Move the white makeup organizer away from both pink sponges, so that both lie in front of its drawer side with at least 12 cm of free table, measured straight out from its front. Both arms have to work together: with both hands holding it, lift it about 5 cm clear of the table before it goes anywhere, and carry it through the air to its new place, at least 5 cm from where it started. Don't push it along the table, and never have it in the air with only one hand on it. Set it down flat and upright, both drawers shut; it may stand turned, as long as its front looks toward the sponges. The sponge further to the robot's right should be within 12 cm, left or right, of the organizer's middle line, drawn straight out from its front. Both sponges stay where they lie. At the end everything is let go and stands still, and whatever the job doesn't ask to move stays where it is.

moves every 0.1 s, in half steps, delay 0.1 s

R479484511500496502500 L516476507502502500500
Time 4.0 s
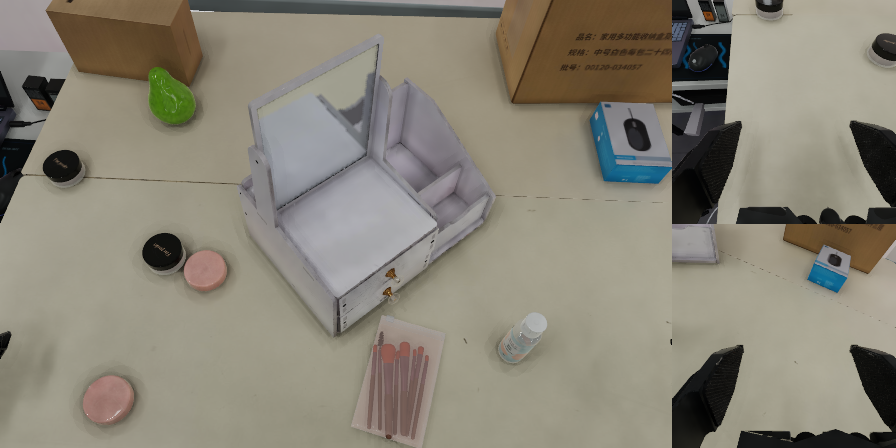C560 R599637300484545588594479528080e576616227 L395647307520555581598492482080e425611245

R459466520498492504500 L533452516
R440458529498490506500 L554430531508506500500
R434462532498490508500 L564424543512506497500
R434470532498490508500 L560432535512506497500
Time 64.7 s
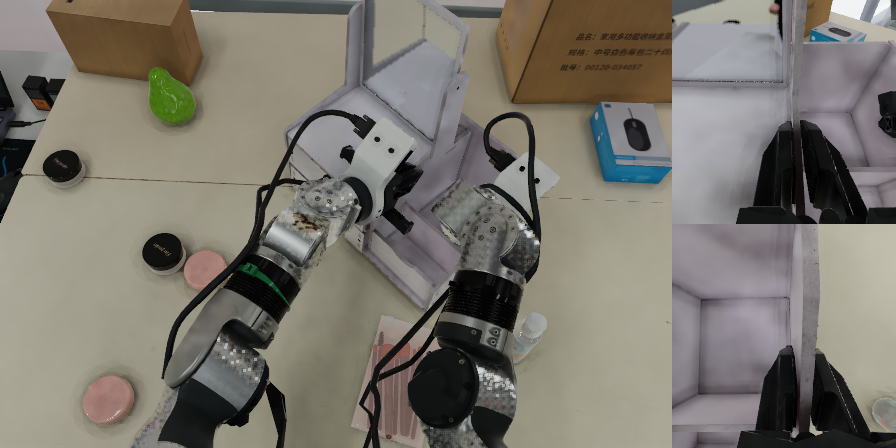C560 R551646335540584535563502423006e527610275 L527631350568541561567499426005e474608280

R502506496496498494495 L498518496494500500496
R502506496496498494495 L498516496494500500496
R502506496 L496516496494500500496
R502506494 L496516496494498500496
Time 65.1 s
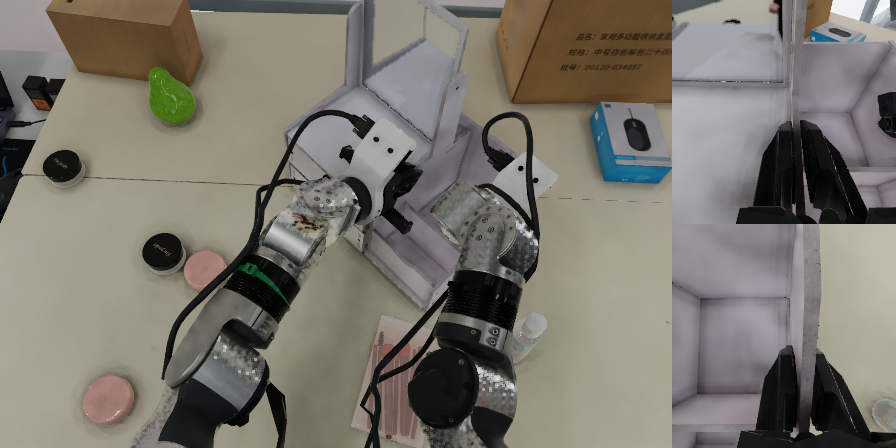C560 R551646335541584536564501423006e527610275 L527631350568541561567499426005e474608280

R500506496 L498514496494498500496
R500506496 L498514496
R500506496498500500525 L496512496494500502526
R500506496498500500525 L496512496496500502526
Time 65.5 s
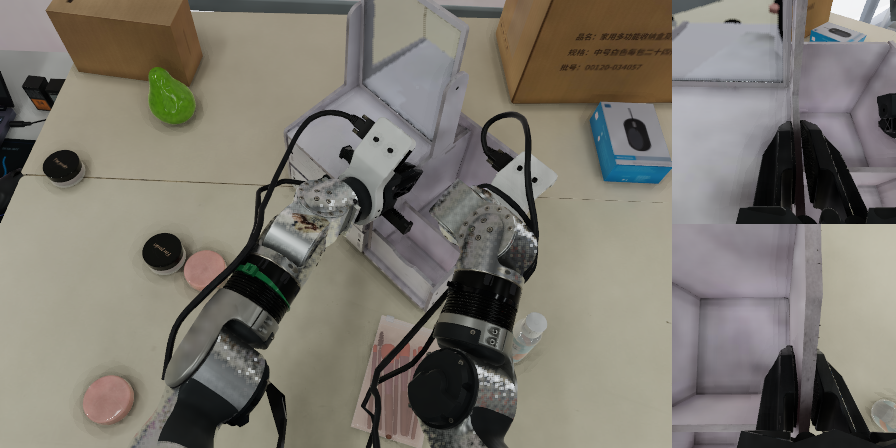C560 R551646335542584536564501423012e527610275 L528631350568541560567498426012e474608280

R500504496498500500518 L496512498498500502518
L492510502
L490510503
L490510503
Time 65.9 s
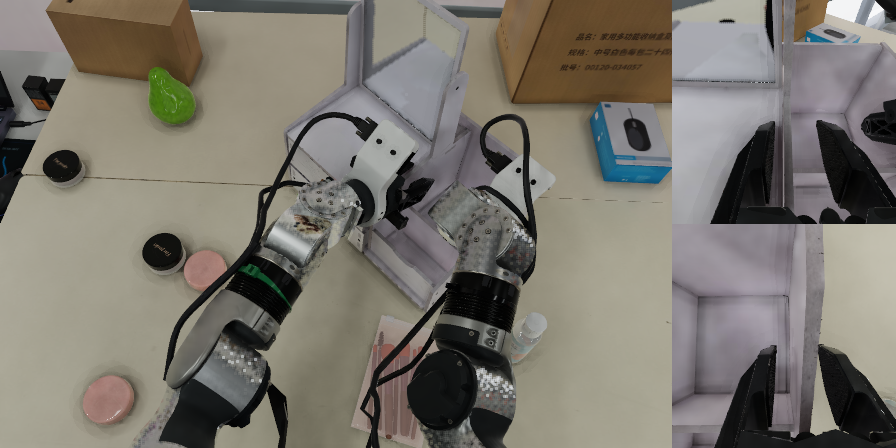C560 R551647335541584535564501423029e526610274 L528631349569540560566497425029e474609280

L492508500
R496482494504500494500 L481484491494496504500
R489466489507500488500 L471458480490494505500
R487446485513498479500 L450436461492496500507
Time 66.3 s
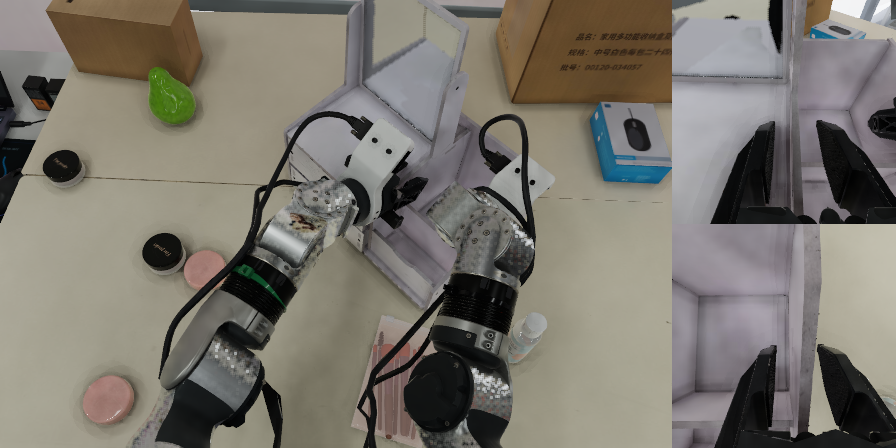C560 R549645334543583537564500423029e524611273 L524631349565546561569497428030e470609280

R489434483519496475500 L443414447498500496507
R497434484519490477500 L439420447504502496509
R503436488519486481500 L443438453504502494506
R505440490517484483500 L442454461504500494500
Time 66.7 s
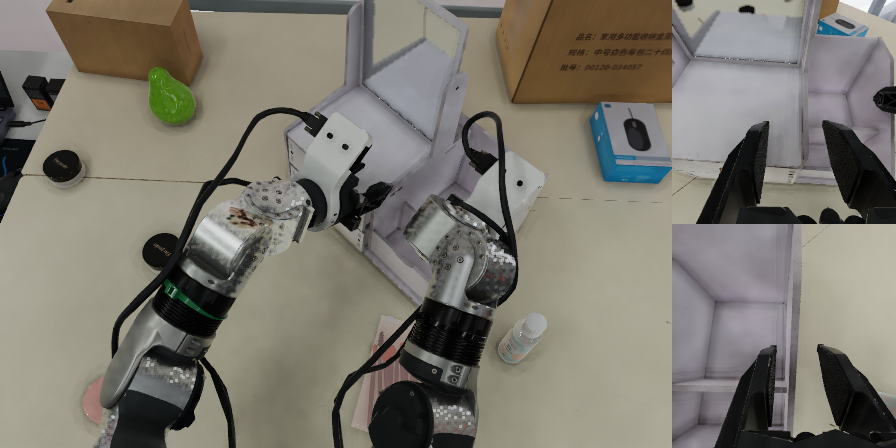C560 R548636331551574545567499426029e519614270 L512623342563548561571496430040e459612278

R498462494511488489500 L465462476506500494500
R510466493511486489508 L461466480506500494507
R520466491513482487508 L447472481504500494507
R527460486515476485505 L427472478504498496500
